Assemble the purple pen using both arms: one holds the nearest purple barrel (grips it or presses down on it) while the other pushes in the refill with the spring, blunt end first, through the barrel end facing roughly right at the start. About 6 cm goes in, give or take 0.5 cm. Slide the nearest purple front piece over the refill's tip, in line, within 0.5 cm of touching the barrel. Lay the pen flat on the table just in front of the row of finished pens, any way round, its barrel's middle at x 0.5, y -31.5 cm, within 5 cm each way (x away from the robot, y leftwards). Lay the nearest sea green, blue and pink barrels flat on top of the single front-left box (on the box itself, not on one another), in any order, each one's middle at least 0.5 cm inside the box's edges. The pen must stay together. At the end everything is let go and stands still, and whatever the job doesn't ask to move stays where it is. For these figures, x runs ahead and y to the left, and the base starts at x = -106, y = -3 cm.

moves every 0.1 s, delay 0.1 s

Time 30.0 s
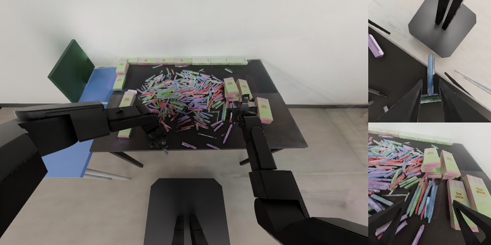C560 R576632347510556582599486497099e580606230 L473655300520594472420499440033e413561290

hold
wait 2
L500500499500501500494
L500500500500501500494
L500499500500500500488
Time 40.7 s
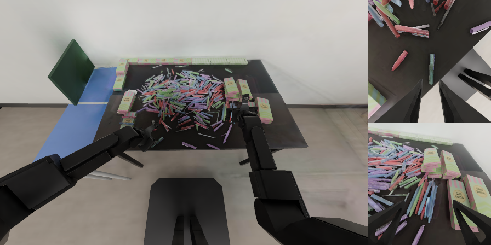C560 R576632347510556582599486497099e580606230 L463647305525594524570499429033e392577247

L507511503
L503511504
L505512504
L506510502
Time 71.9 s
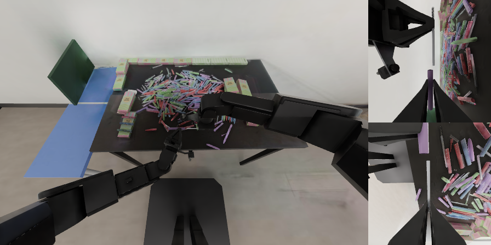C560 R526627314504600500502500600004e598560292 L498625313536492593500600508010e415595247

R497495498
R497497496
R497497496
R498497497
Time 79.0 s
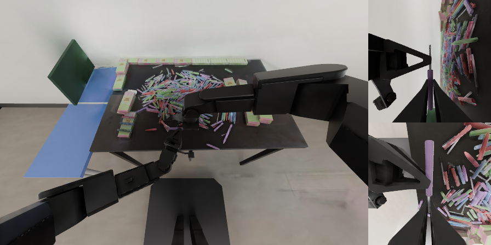C560 R508626312499600498502502600004e580545306 L498625313535491593501600509010e415595247

R494499501
R494499500
R495499500
R494499500
R494499500
R494499500
R494499500
R494499500
R500500500
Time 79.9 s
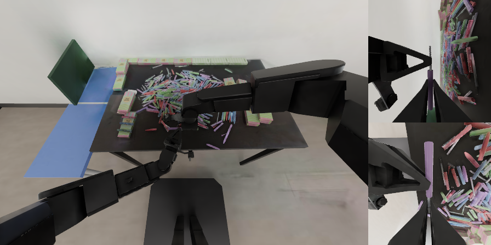C560 R507626313500600499501501600004e578544307 L497625313535492593500600509010e415595247

R500500500
hold
hold
R500500500500500500530
R500500500500500500530
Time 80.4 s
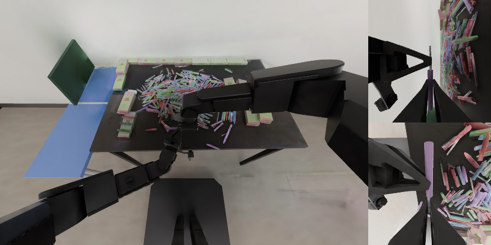C560 R507626313500600499501501600013e578544307 L497625313536492593500600509010e415595247

R502500500500501499520
R503500501
R504500501
R503500501
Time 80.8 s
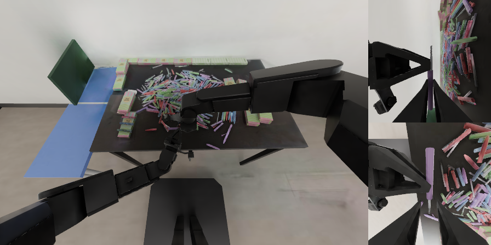C560 R506626312499600499500501600032e577544307 L497625313536492593500600509010e414594247

R503500501
R504500501
R504500501
R504500501 L487497500
R504500501 L475495500
R504500501 L461494500
R503500501 L455496501
R502500500 L470497500
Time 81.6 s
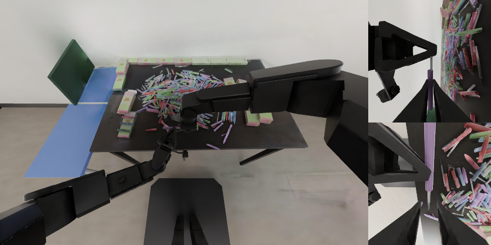C560 R507626312500600498500502600032e579544307 L486623313536491593501600509010e408591246

R515502495501504503500e518498496 L479498500
R529505490502507506500e537502489 L482498499
R543507482501507506500 L484500499
R542507480500508507500 L487502500
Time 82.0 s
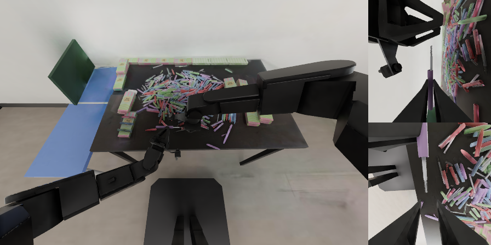C560 R515627313494600503510498599032e587544304 L482622313536491593501600510010e404588245

R527506478500505506500 L494502500
R525504479501505507500 L495502500
R528504481501506508500 L495502500
R529504481500505506500 L495502500
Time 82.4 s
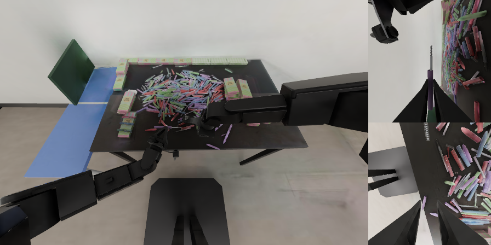C560 R526629306484599505520498598032e602546296 L481622313536491593501600510010e403588245

R531505483501507506500e538506470 L495502500
R529503483502507508500e539506467 L495502500
R526503480500506507500 L496501500
R531505483500507505500 L497501500
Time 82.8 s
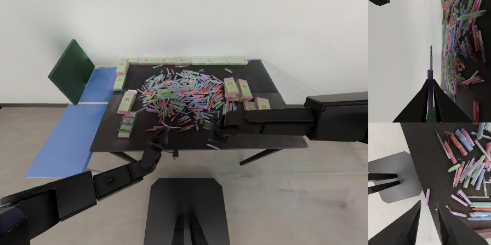C560 R538632301477597508530499595032e616547286 L481622313536491593501600509010e403587245

R527503487502507507500 L498501500
R525503484501506506500 L498500501
R518512488500504503500 L498501501
R504516495 L498500500
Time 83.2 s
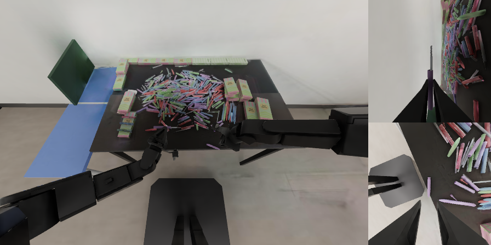C560 R548634298470595513538500592032e624547277 L481622313536491593501600509010e403587245

R498519497500500501500 L498500501
R501519500501501500500 L498500500
R503515499 L498500500
R502512498 L498500500
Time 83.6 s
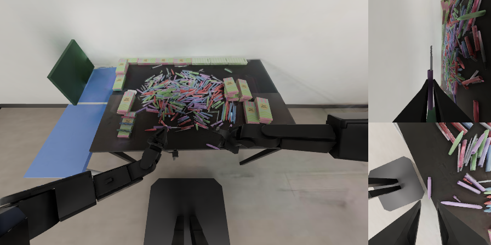C560 R546639297468594514539500592032e624549277 L481622313536491593501600509010e403587245

R499511499
R498511499 L498500500
R498512498
R499512499e497510498
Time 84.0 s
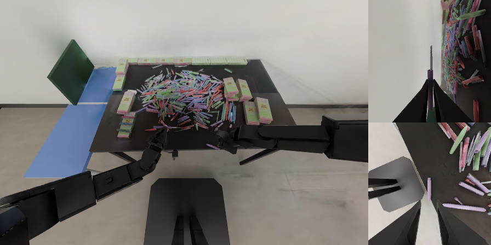C560 R545641298468594514539500592032e622551277 L480622313536491593500600509010e402587245

R499511499e497510497
R500507499
R501503502
R501501502
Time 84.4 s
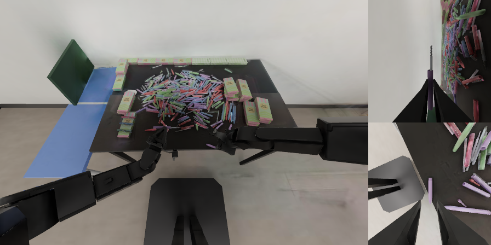C560 R545644298468594513539500592032e622553277 L480622313536491593500600509010e402587245

R501502501
R501501501
R501501501
R501501501
R501501501
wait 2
R501502500
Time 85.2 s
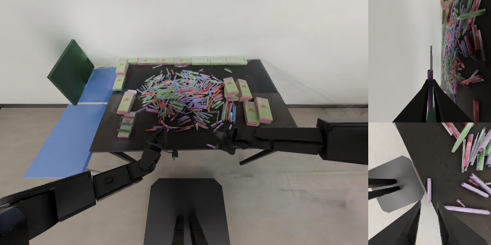C560 R545644298468594514539500592032e622553276 L480622313536491593500600509010e402587245

hold
hold
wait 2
R493507502
R489513503
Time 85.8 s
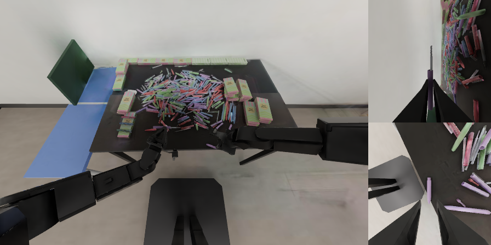C560 R545645298469594514539499592032e620554277 L480622313536491593500600509010e402587245

R487515503500499500500
R494509502
R500508502
R502510500
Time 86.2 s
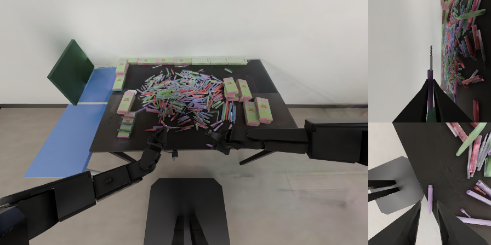C560 R541649300468594514538499592032e617558279 L480622313536491593500600509010e402587245

R500511499
R499510498
R500509499
R501507498
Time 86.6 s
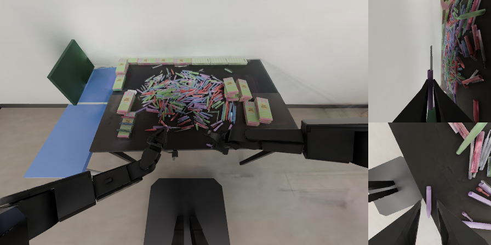C560 R540652300468594515539499592032e616559279 L480622313536491593500600509010e402587245

R501507497
R501508497
R501507496
R502504496
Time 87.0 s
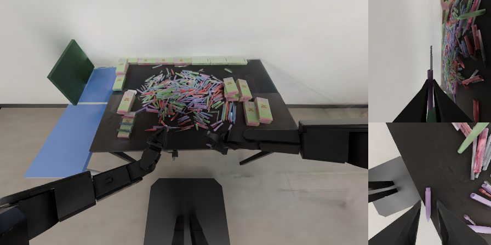C560 R540654301468594514539499592032e615560279 L480622313536491593500600509010e402587245

R502502497
R501501497
R502501497
R501501497
R501501497
R501501497
R501501497
R501501497
R501501497
hold
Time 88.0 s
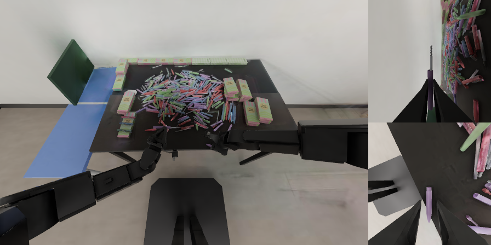C560 R540655300468594514538499592032e614561279 L480622313536491593500600509010e402587245

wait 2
R500499499499499500494
R500499499500499500494
R501499501500500500488
R501499502500500500488
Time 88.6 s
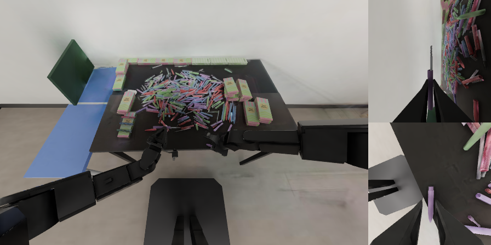C560 R540655299468594513537500593023e614561279 L480622313536491593500600509010e402587245

R501499502500500500488
R501499502500501500490
R501499503500501500492
R501499502500501500494
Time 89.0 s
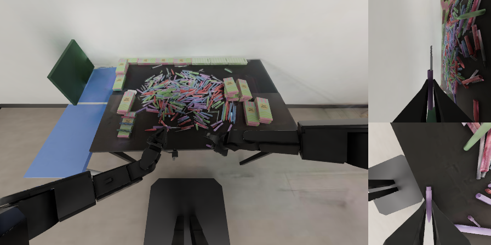C560 R540655299468594513537500593010e614561279 L480622313536491593500600509010e402587245

R501499502500500500495
R501499502500500500495
R501499503500501500504
R501499503
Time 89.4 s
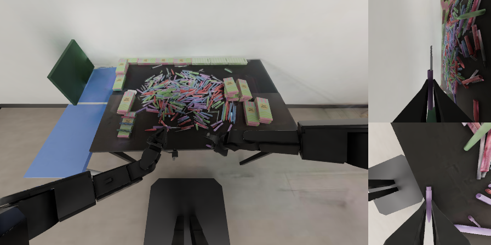C560 R540655299468594513537500593010e614560279 L480622313536491593500600509010e402587245

R500487503
R499474504
R489464506500497501500
R481459513501493502500
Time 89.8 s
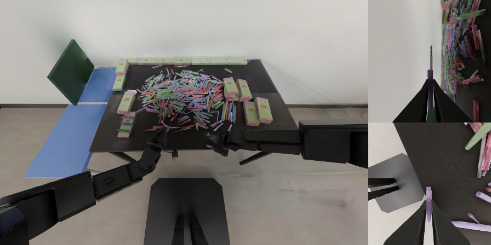C560 R540650298470595511536501593010e615558280 L480622313536491593500600509010e402587245

R477462517502493503500
R471466517502491503500
R465470514501489503500
R464471517501489503500e482493519
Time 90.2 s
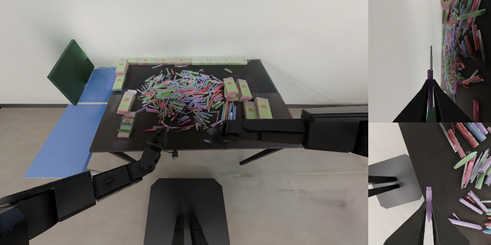C560 R530639303468594507521500598010e611553286 L480622313536491593500600509010e402587245

R467473519501489502500 L499505501
R471474522501491501500 L498510501
R474476525502492501500 L498515501
R474479522502494501500 L499514500
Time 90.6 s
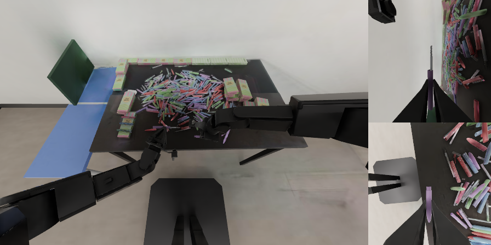C560 R520631307466594502507501600010e605551293 L479623313536490593501599510010e402587245

R478485516501496500500 L503508499
R481488512501497501500 L503504500
R485489511501498501500 L502504500
R489490511 L503504500
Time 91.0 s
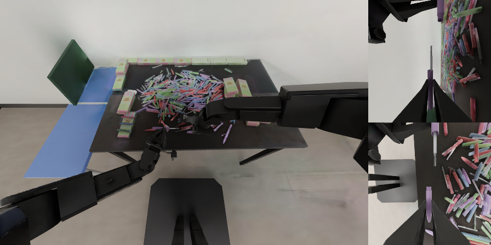C560 R513628310466594500501500600010e598549297 L479624313536491593500600510010e403588244

R493492510 L503504500
R492493508 L503504500
R492493507 L503504500
R490493507 L502504500
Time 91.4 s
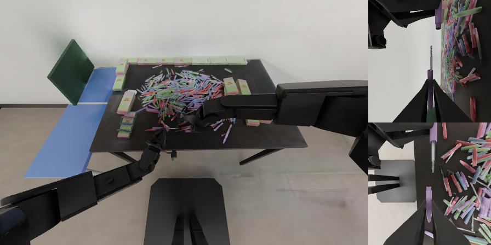C560 R511628311466594500501500600010e596549298 L479625313536491593500600509010e403588245

R489493506 L502503500
R491493507
R493494506
R495494506e499502500
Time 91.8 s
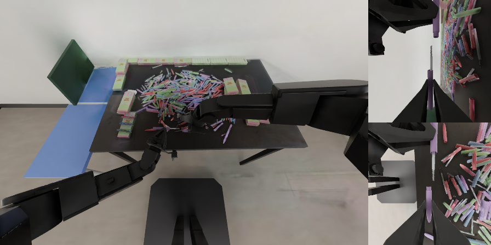C560 R508628311466594500500500600010e594550299 L479625313535491593500600509010e404588245

R497494507
R498495506
R499498502
R499498501
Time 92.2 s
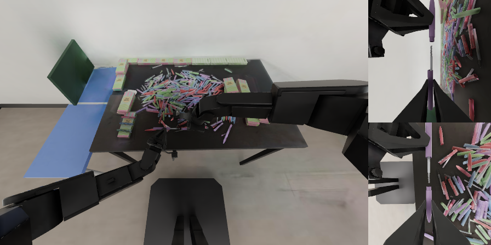C560 R507626313466594501502499600010e594550299 L480625313535491593500600509010e404588245

R499498501
R499498501
R499498501
R499498502
R499498501
R499499501
R499499501
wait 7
R497501499
R494502499
R494502498
R494501499
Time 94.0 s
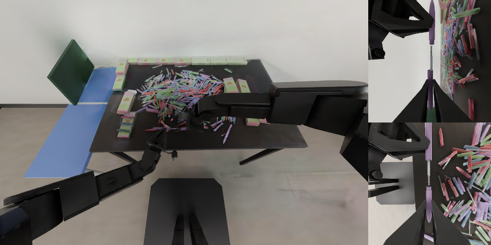C560 R505627312465594501501500600010e592551300 L480625313535491593500600509010e404588245

R495500500
R494500500
R493500500
R496500500
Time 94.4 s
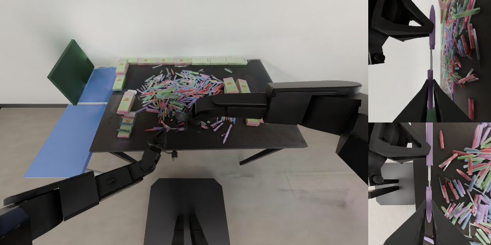C560 R503627312466594501501499600010e591551300 L480625313535491593500600509010e404588245

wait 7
R500500500
R499499501500499501500
hold
hold
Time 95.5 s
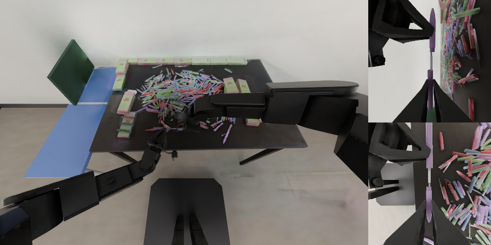C560 R502627313465594501501500600010e590551300 L480625313535491593500600509010e404588245

hold
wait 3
R498498501501500501500
R496497501501500503500
R495497500500500503500
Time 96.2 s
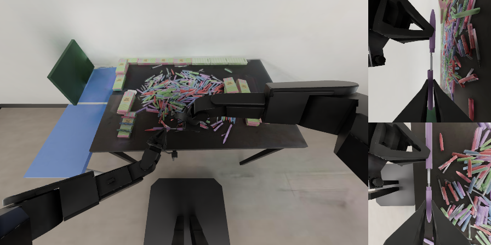C560 R501626313463593501501499600010e590551300 L480625313535491593500600509010e404588245

R495498500500500503500
R497500499
R500501498
R501502498
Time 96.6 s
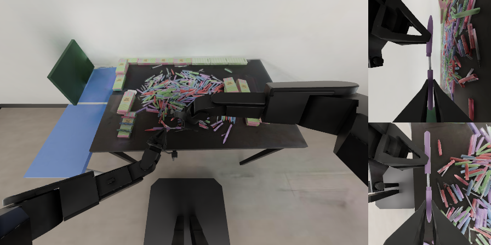C560 R500625313460592501502499600010e590552300 L480625313535491593500600509010e404588245

R501501499
R501501498
R501501499
R501501499
R501501499
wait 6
R497500499
R495501499
R493501499
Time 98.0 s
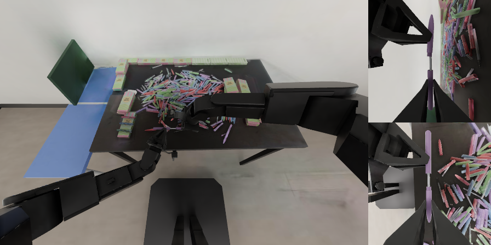C560 R500626313461592501501500600010e590552300 L480625313535491593500600509010e404588245

R491501500
R490500500500500499500
R491500501500500498500
R492499499
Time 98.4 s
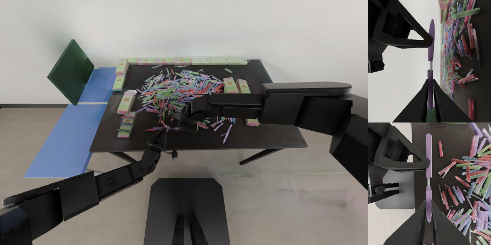C560 R497626313462592501501499600010e588553301 L480625313535491593500600509010e404588245

R492499500500500498500
R493499501
R492498500
R492498500500500498500
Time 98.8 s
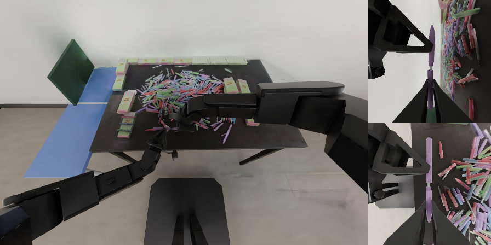C560 R495626313463593501500499600010e585553302 L480625313535491593500600509010e404588245

R493498501
R491497500499500499500
R493498499
R495499501
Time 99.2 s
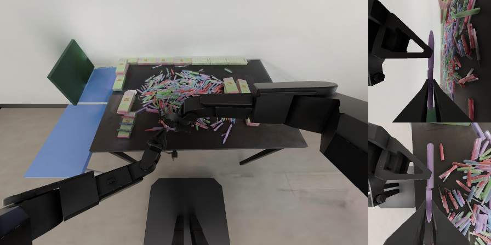C560 R493626312465594501501499600010e582554303 L480625313535491593500600509010e404588245

R493499501
R492498501
R494498500
R496498500
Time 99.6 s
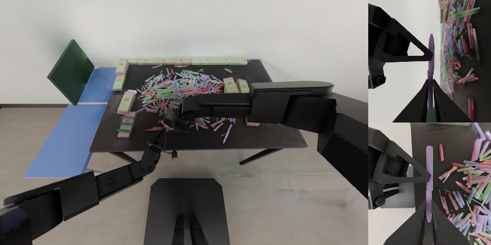C560 R492627313466594501501499600010e581554303 L479626313535491593500600509010e404588245

R497498500
R497498500
R497498500
R497498499
R497498499
R496498499
R496498499
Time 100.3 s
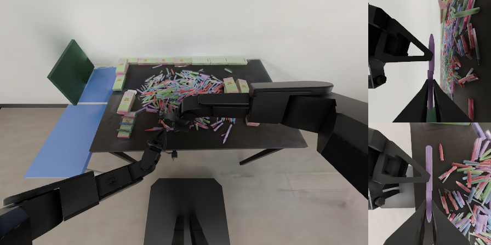C560 R492627313466594501502500600010e581554303 L479626313535491593500600509010e404588245

R496498499
R496498499
R496497499
R497497499
R497497499
R497497499
R497497499
R497497499
R497497499
R497498499
R498498499
R500500500
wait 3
L500500500499500500540
L500499500499500500540
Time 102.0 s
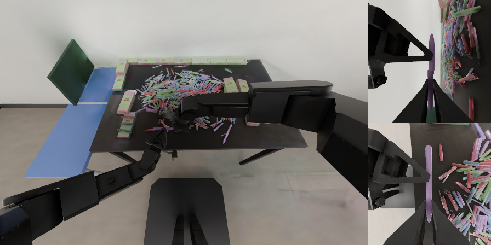C560 R491626313465594501502500600010e580554303 L480626313536492593500600509020e404588245

R502500501 L499498500500500500540
R505501502 L499497500500500500524
R505501502 L499498500500499500512
R505501502 L498497500
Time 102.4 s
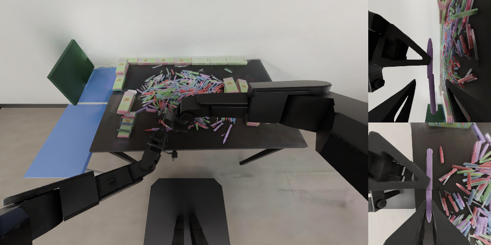C560 R490626313465594501501500600010e580554303 L480626313536492593500600508063e404588245

R505501502 L499497500
R505501502 L499497500
R503500501 L499498500
R517500501500501501500 L498498500
R532500501500501503500 L499498500
R545502502500501503500 L492496495
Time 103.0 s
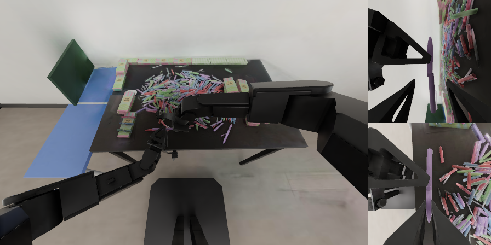C560 R494626313463593500501500600010e584553302 L480626313536492593500600508063e403588244

R544502501501500504500 L486495491
R537501498500499505500 L481495487
R536502497500498503500 L477496486
R538504499e530497484 L477494486
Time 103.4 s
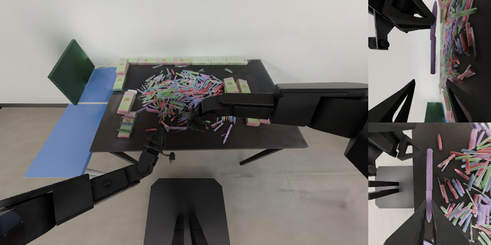C560 R510627314457590501501500600010e599550297 L475625309536493593500600508063e400586242

R538504499500498500500e528497484 L478493486
R537504500499498501500 L478493486
R538508501500498500500 L478494485
R539510503500498499500 L478493486
